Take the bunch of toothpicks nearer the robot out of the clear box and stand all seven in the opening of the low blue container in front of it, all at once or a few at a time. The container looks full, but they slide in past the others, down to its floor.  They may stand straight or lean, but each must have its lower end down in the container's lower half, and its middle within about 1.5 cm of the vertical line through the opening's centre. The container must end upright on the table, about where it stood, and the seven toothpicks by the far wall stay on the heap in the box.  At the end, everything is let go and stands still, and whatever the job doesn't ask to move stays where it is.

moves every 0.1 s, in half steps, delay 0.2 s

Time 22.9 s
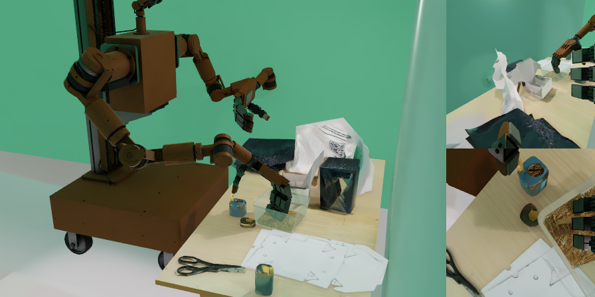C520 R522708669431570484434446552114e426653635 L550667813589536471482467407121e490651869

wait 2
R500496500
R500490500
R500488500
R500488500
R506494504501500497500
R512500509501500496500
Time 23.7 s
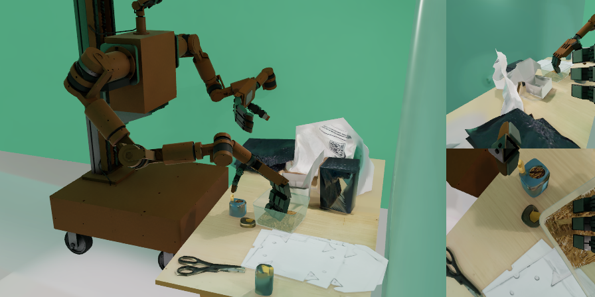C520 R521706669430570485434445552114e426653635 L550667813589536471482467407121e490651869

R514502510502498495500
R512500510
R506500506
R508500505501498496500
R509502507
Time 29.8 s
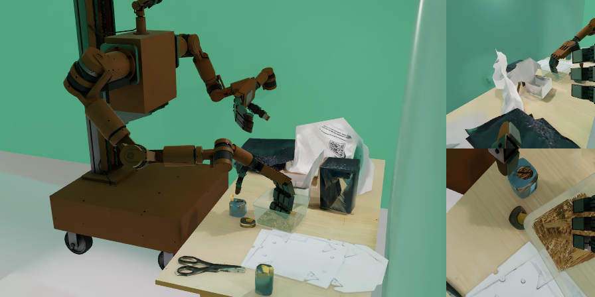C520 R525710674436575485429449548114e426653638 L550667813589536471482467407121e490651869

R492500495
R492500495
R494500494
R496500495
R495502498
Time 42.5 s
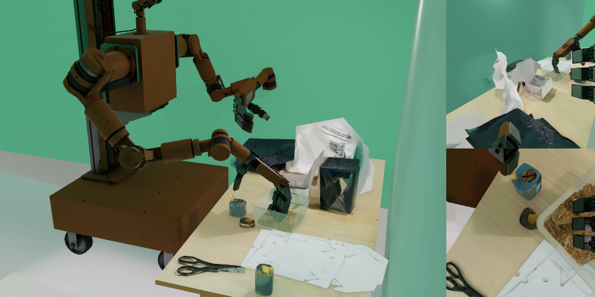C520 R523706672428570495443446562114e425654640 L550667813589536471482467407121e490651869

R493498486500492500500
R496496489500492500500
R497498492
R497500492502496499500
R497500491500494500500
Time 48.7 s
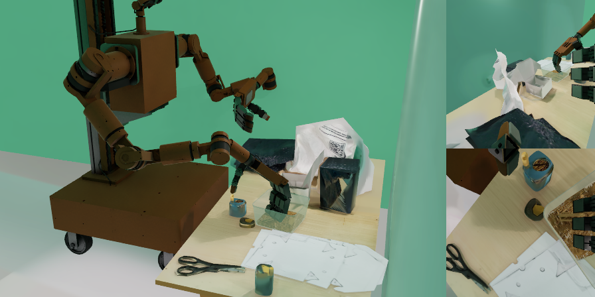C520 R520705665431570484435448555114e424654635 L550667813589536471482467407121e490651869

R498500505
R498504501
R500504500
R500504500
R502504499
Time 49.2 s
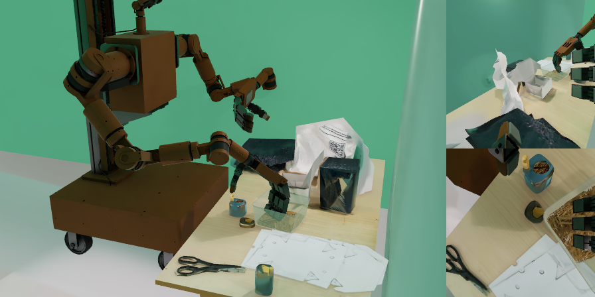C520 R520706666431571484434448554114e424654635 L550667813589536471482467407121e490651869

R501504502
R501504502
R500504500
R500504500
R500504500
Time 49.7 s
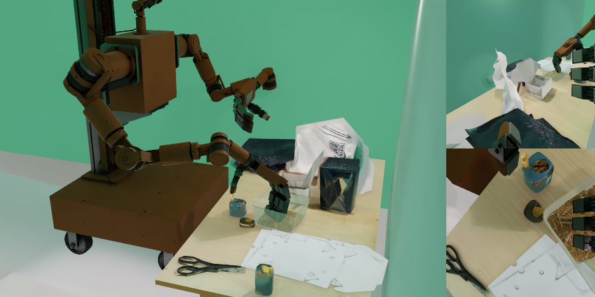C520 R520707666431571484434448554114e424654635 L550667813589536471482467407121e490651869

R500504500
R500504500
R500506500
R500504500
hold
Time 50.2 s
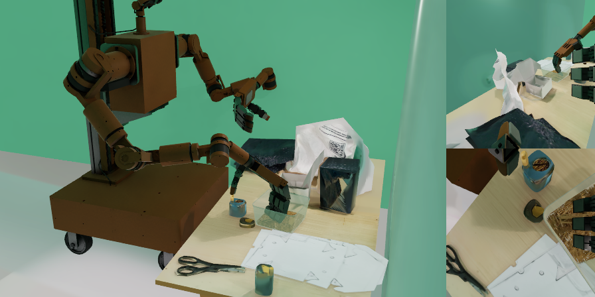C520 R520708666431571484434448554114e424654635 L550667813589536471482467407121e490651869

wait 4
R502498499
R504498499
R504498499
R504498499
R506500498
R506500498
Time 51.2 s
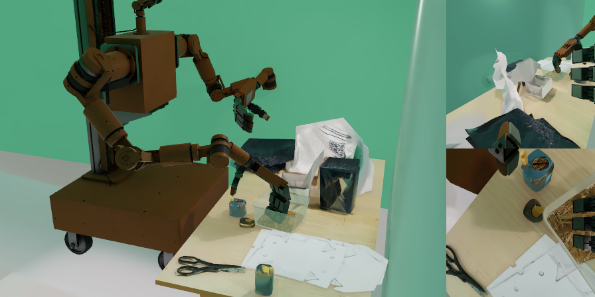C520 R520708666431571484434448554114e424654636 L550667813589536471482467407121e490651869

hold
R504500499
R504500499
R504500499
R504500499
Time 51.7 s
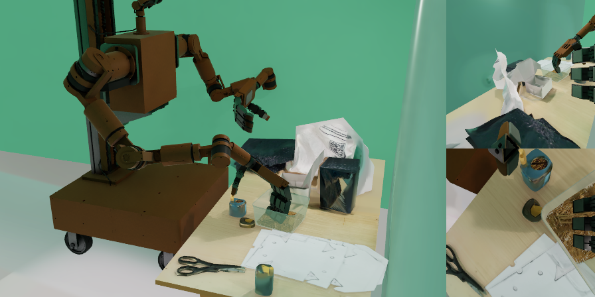C520 R521708666431570485434447554114e425653636 L550667813589536471482467407121e490651869

hold
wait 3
R502500499
R504500499
R503498497
R503498497
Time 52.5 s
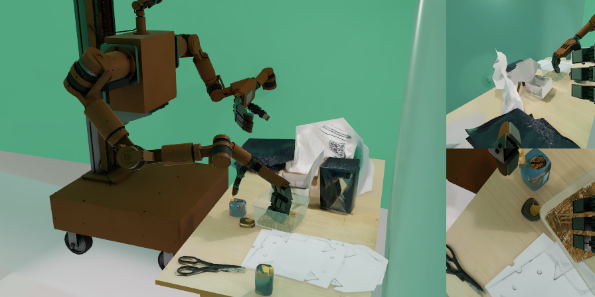C520 R522708666431570485434447554114e425653636 L550667813589536471482467407121e490651869

R500498494
R498496490
R498494494
R499492498
R496492501
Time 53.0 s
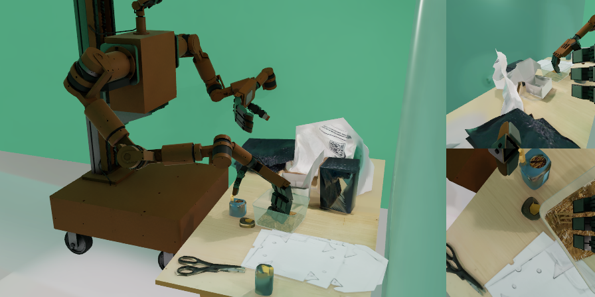C520 R522707665431570484434447554114e426653635 L550667813589536471482467407121e490651869

R492494501498502501500
R492496501
R491500499
R491500499
R491500499
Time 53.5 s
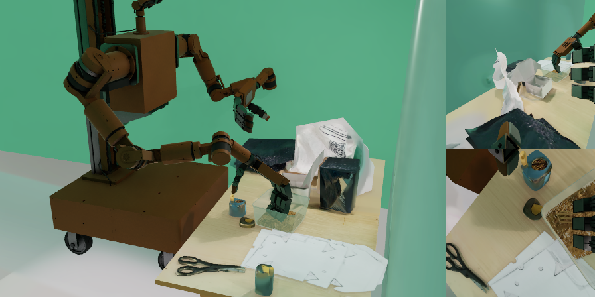C520 R521705665431570484434448555114e425653635 L550667813589536471482467407121e490651869

R492500501
R496502501
R499504503
R501504504
R501504504502498499500
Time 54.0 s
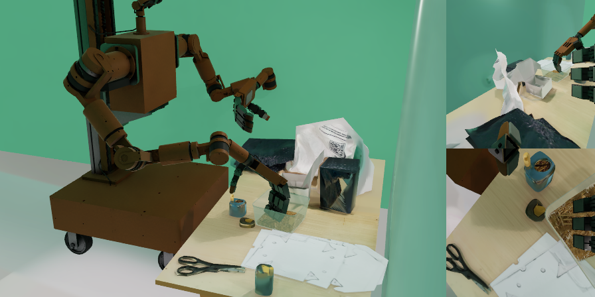C520 R520705665431570484434448555114e423654635 L550667813589536471482467407121e490651869

R501502504
R499502504
R501504502
R500504500
R500504500
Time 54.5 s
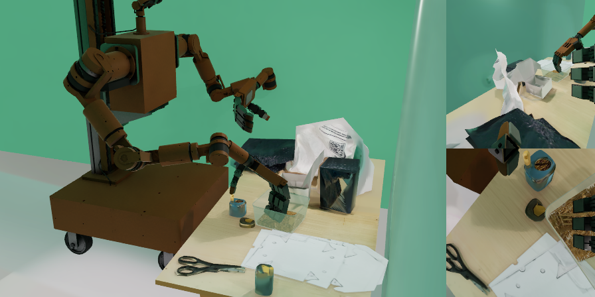C520 R520706665431571484434448554114e423654635 L550667813589536471482467407121e490651869

hold
R500504500
R500506500
R501506502
hold
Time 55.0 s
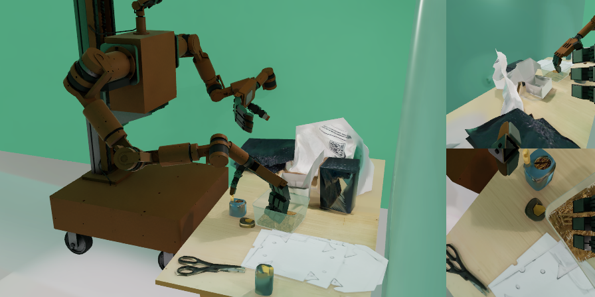C520 R520707665431571484434448554114e423654635 L550667813589536471482467407121e490651869

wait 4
R499500496
R497500492
R496500495
R497500497
R497500497
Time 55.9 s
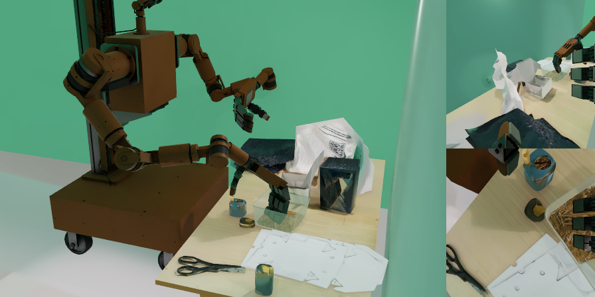C520 R520708665431571484434448554114e423654635 L550667813589536471482467407121e490651869

R496500499
hold
hold
R501500502
R501500504
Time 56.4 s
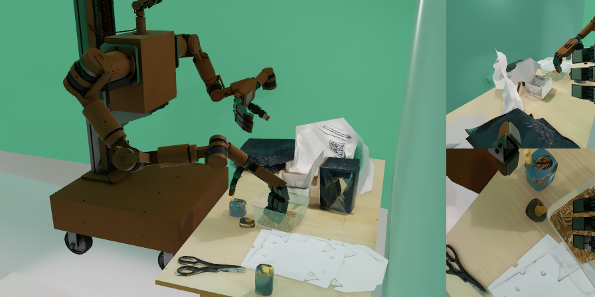C520 R519708665431571484434448554114e422655635 L550667813589536471482467407121e490651869

R502500506
R502500506
hold
R501500504
R499500504
R499498504
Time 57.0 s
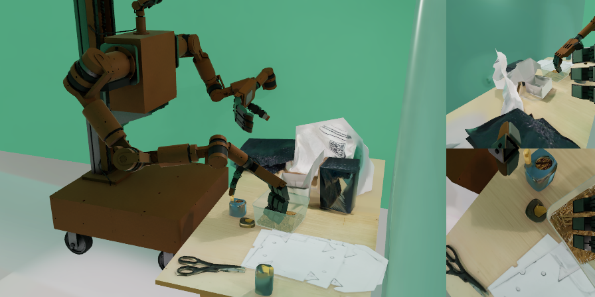C520 R519708665431571484434448554114e422655635 L550667813589536471482467407121e490651869

R499500504
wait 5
R498502501
R498506501
R500506500
R500504500
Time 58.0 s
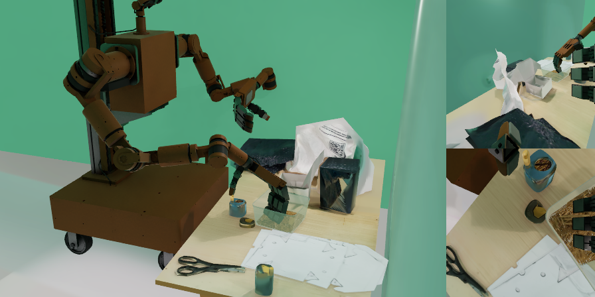C520 R519708666431571484434448554114e422655635 L550667813589536471482467407121e490651869

R498504501
R498506501
R498506501
R500506500
R501504502
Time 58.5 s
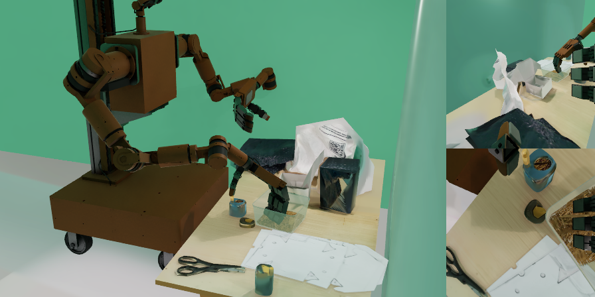C520 R519709666431571484434448554114e422655635 L550667813589536471482467407121e490651869

hold
hold
hold
hold
R505504502500500500494
R513504506500500500494
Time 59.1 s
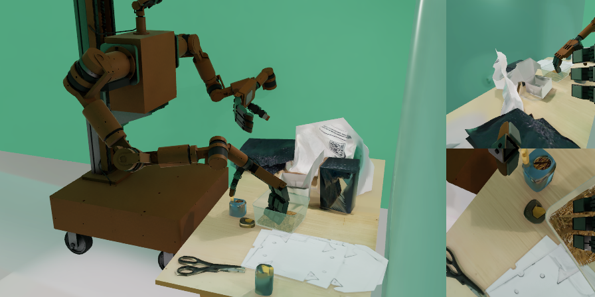C520 R519709666431571484434448554114e422655636 L550667813589536471482467407121e490651869

R512504504
R512504504500500500494
R512504504500500500494
R512506504
R508504504
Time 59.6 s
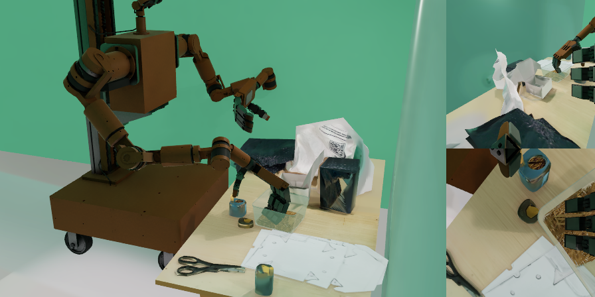C520 R522711668431571485434448554102e424654637 L550667813589536471482467407121e490651869

R506502504500500500493
R508504504500500500493
R508504504
R508502504
R505502502
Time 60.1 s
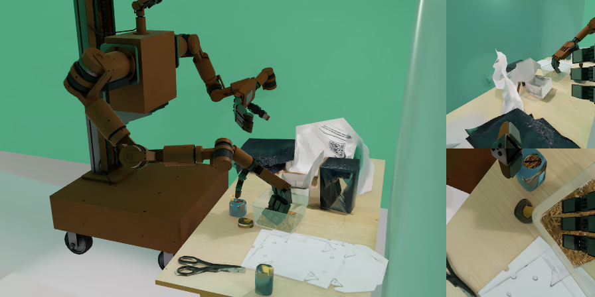C520 R524712669431571485434447554096e426653638 L550667813589536471482467407121e490651869

R505502502500500500495
R504502501499500498495
R504504501
R505504502
R505502502
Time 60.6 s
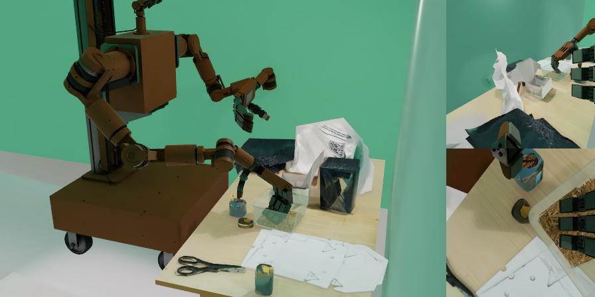C520 R525712669431571485434448554091e427653639 L550667813589536471482467407121e490651869

R504502501
R503502501
R503500501498500501494
R504502501498500501494
R504502501
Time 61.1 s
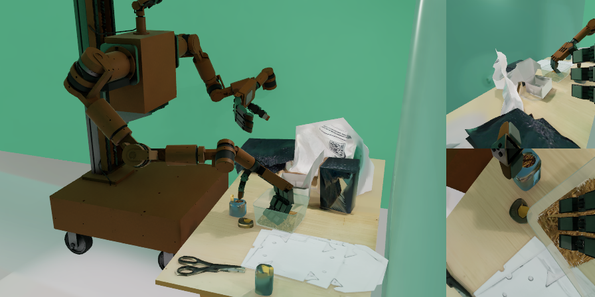C520 R526713670432571484434448554087e428652639 L550667813589536471482467407121e490651869

R505502502
R505502502
R504502501
R503502503
R503502501
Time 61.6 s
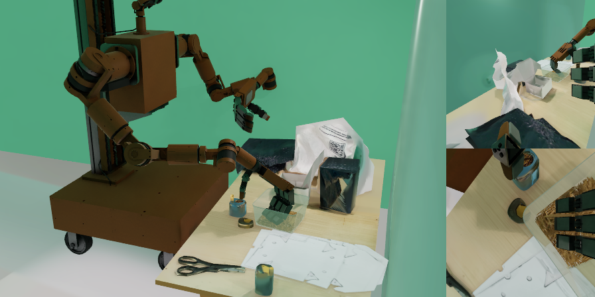C520 R527714670431571484434448554084e429652640 L550667813589536471482467407121e490651869

hold
hold
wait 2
R504502501
R505504502
R505506502502500499494
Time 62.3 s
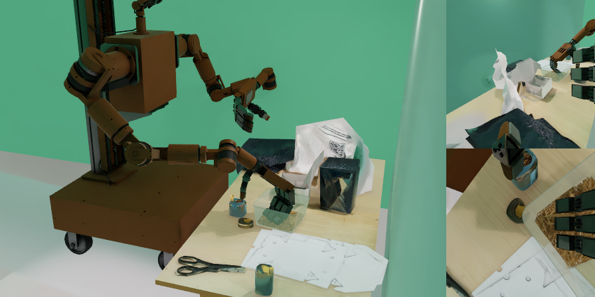C520 R528714670431571484434448554084e430651640 L550667813589536471482467407121e490651869

R505508502502500499493
R503504503
R504502501
R505504502
R503504503501500497500
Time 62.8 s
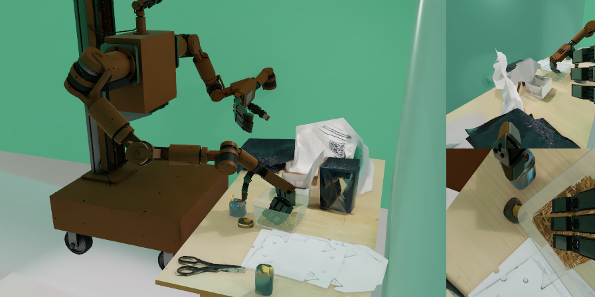C520 R529715671431571485434448554077e431651641 L550667813589536471482467407121e490651869

R503504503501500497494
R503504501500500500494
R503504501
R503502501
R503502501
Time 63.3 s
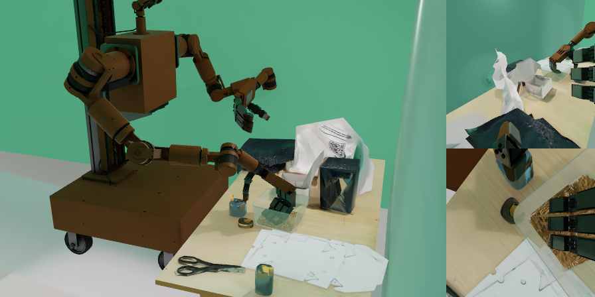C520 R530716672432572485433448554071e431651642 L550667813589536471482467407121e490651869

R504502501
R504504501501500497500
R503504503
hold
R501502502500500500493
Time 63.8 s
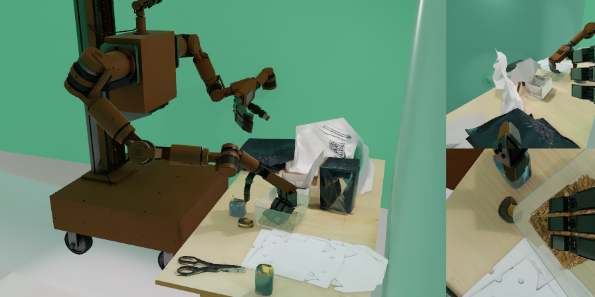C520 R531717672433573485433449554071e431650642 L550667813589536471482467407121e490651869

R503504501500500500493
R503504501
R503502501
hold
hold
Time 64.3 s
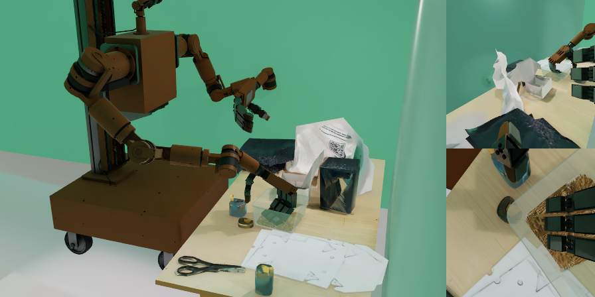C520 R531718672433573485433449553064e432650643 L550667813589536471482467407121e490651869

hold
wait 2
R505502502501500497496
R510504505
R506498500
R502492493
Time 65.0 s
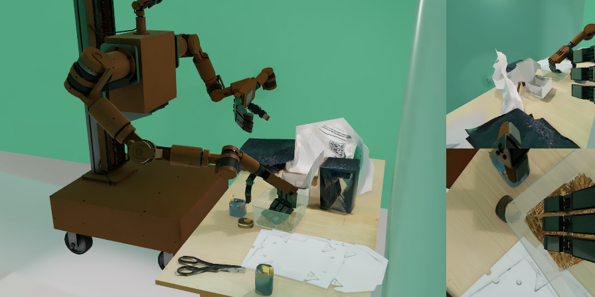C520 R532719672434573485432449553059e432650643 L550667813589536471482467407121e490651869

R504494501500500500494
R509498512500500500495
R510498509
R504494501
R499488492
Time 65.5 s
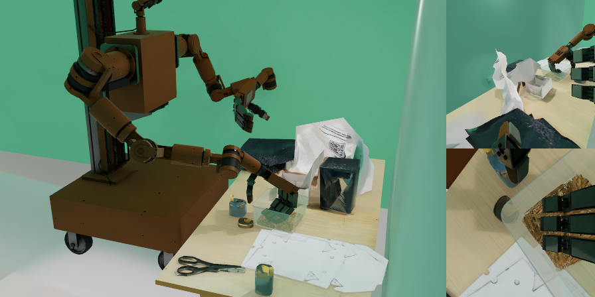C520 R533718673433573485432449553054e433649643 L550667813589536471482467407121e490651869

R498482494501502502500
R499478498
R501474497
R501470497
R499482498
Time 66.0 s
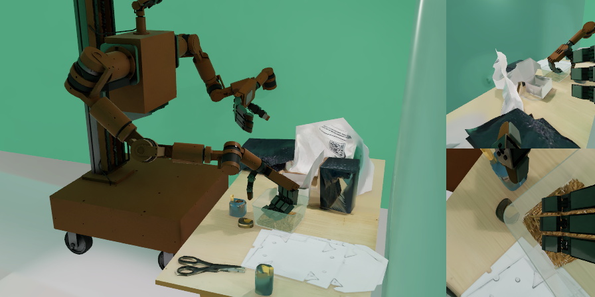C520 R533714673433573486433448553054e434649643 L550667813589536471482467407121e490651869

R500494500
hold
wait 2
R494490500500502500513
R488480502499506503513
R493486498
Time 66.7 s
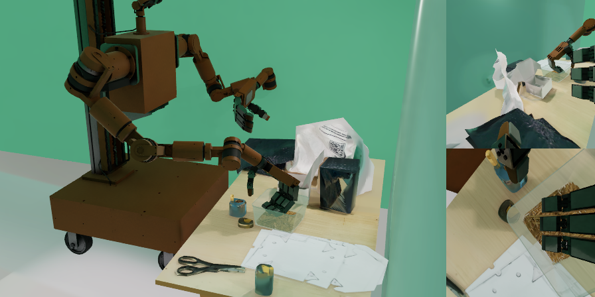C520 R533710673433573485433449554059e434649642 L550667813589536471482467407121e490651869

R495486504499502503515
R498478511501504502517
R498476511499506503505
R489482506499510503515
R484488502499512503517
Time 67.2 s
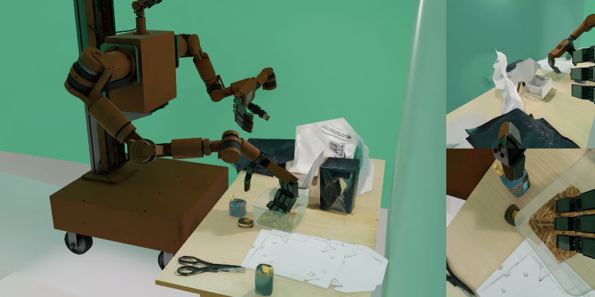C520 R531706674430571489437447557083e433649641 L550667813589536471482467407121e490651869

R489496498499506503500
R489496500500502500515
R486496503502504499516
R486496503500506500500
R486496503
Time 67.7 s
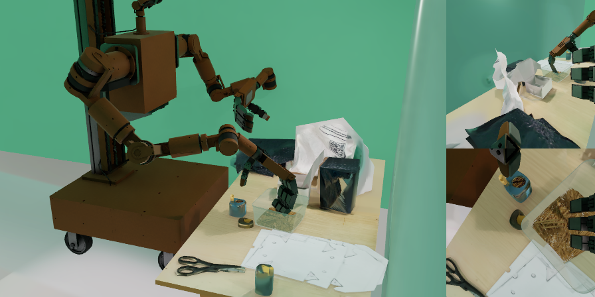C520 R529703675429570493441446561112e431651642 L550667813589536471482467407121e490651869

R492498501
R499504503500502500500
R504508505
R504508505
R502506506
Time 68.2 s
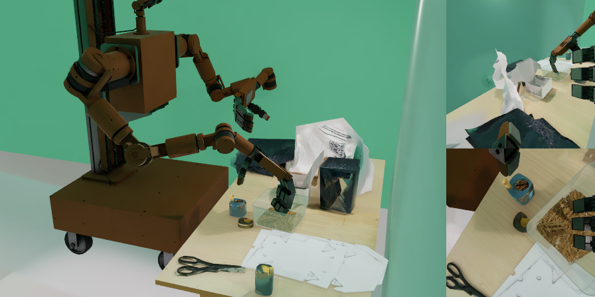C520 R527703676429570495443446563114e429652642 L550667813589536471482467407121e490651869

R502506506
R504504505502502499500
R504504505
R501504502
R500504500
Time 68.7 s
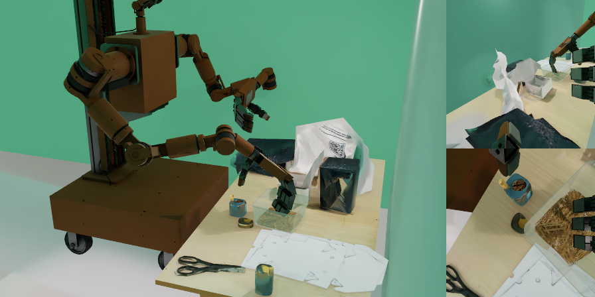C520 R527704677429570496444446563114e429652643 L550667813589536471482467407121e490651869

R500504500
R500506500
R501506502
R501504502
R500504500
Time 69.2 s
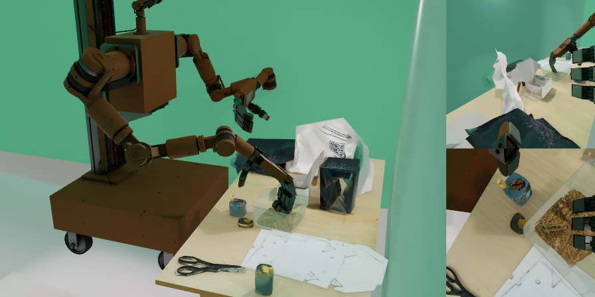C520 R528705677429570497444446563114e429652644 L550667813589536471482467407121e490651869

hold
R500504500
R500504500
R500504500
R500504500
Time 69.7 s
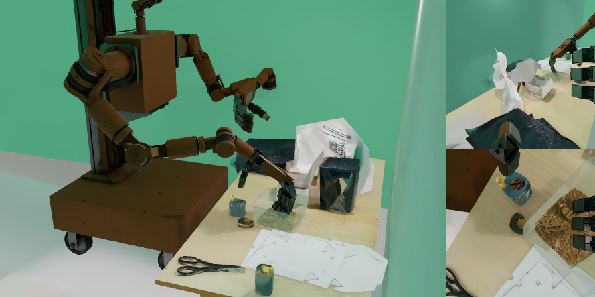C520 R528706677429570497444446563114e429653644 L550667813589536471482467407121e490651869

R500504500
hold
hold
hold
hold
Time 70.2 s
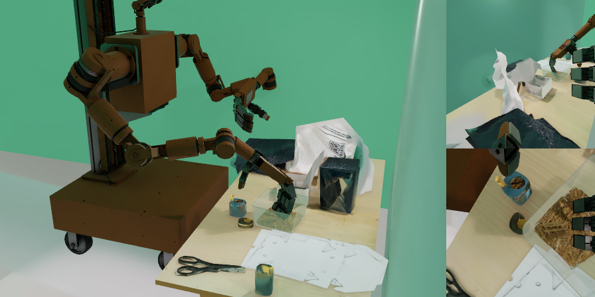C520 R528707677429570497444446563114e428653644 L550667813589536471482467407121e490651869

R500500494500496500500
R498500488
R497500492500496500500
R501500491
R499500492500498500500
R495500491500496500500
R495500491500494500500
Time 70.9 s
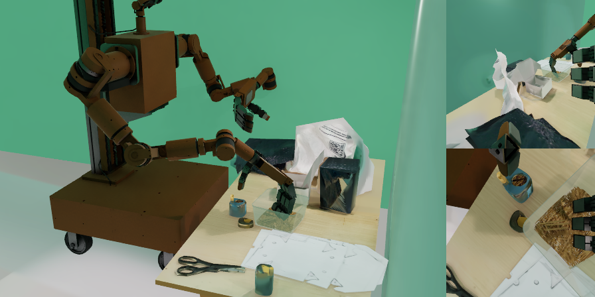C520 R527707676429570494442446561114e428653642 L550667813589536471482467407121e490651869

R495500493
R497498497501498502500
R494500496501496502500
R494500496
R494500496
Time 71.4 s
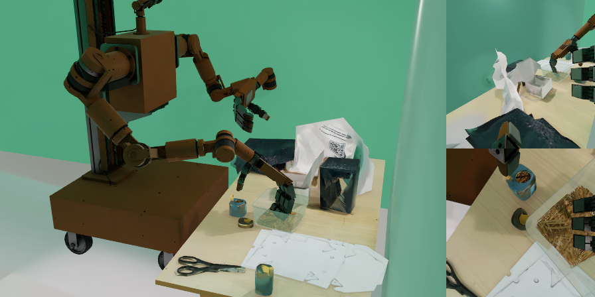C520 R526707674429570492440446559114e428652641 L550667813589536471482467407121e490651869

R497500497500498500500
R497500499
R497500499
R495500498
R495500498
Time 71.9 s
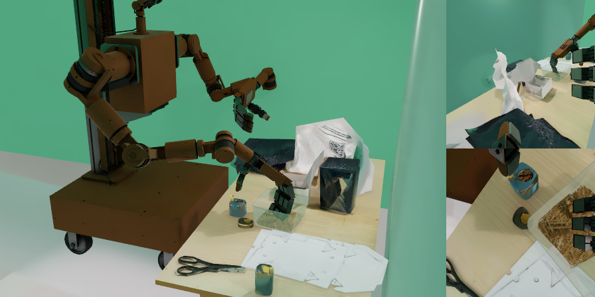C520 R525707673429570490439446558114e428653640 L550667813589536471482467407121e490651869

R495500498
R497498499
R495500498
R495500498
R495500498
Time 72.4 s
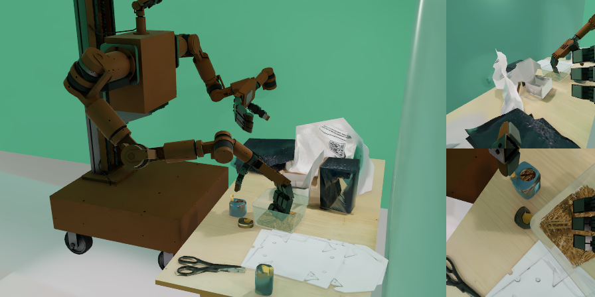C520 R524707672429570490439446558114e427653639 L550667813589536471482467407121e490651869

R496500499
R497500499
hold
hold
hold
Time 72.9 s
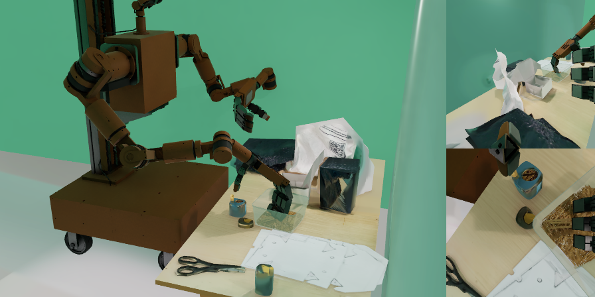C520 R523707672429570490439446558114e426654639 L550667813589536471482467407121e490651869

hold
R497500499
R495500498
R492502496
R494500496
R497496497
R501490497
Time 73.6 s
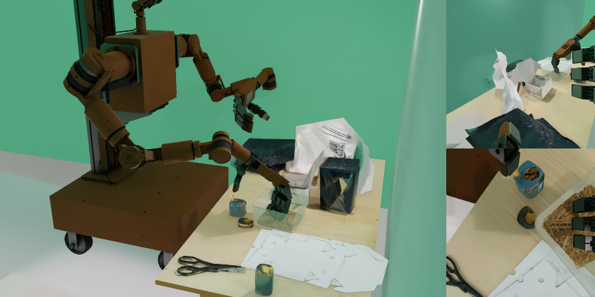C520 R522707671429570490439446558114e425654639 L550667813589536471482467407121e490651869

R502488499
R502488499
R496492499499504498500
R490496502499506498500
R488500502500506500500
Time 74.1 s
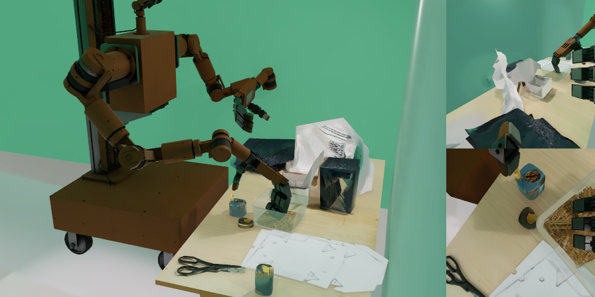C520 R522705671429570491439446558114e425654638 L550667813589536471482467407121e490651869

R490502502
R490502502500504500500
R492500501500506500500
R494500500
R496502501
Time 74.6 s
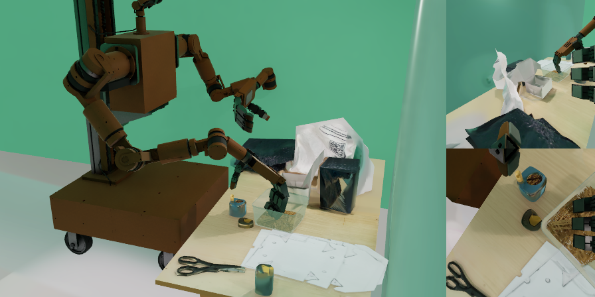C520 R519705672429570494442446561114e422656639 L550667813589536471482467407121e490651869

R499504503
R499504503
R499504503
R501504502
R501504502
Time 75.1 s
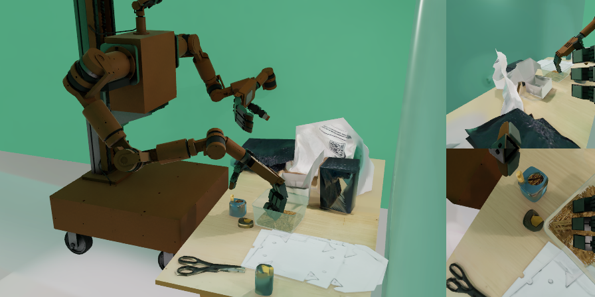C520 R518705672429570495443446561114e421656639 L550667813589536471482467407121e490651869

R501504502
R501504502
hold
R500504500
R500504500
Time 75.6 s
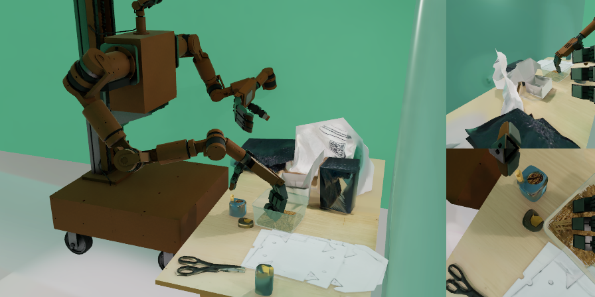C520 R519706672429570495443446562114e421656639 L550667813589536471482467407121e490651869

R500504500
R500504500
R500504500
hold
hold
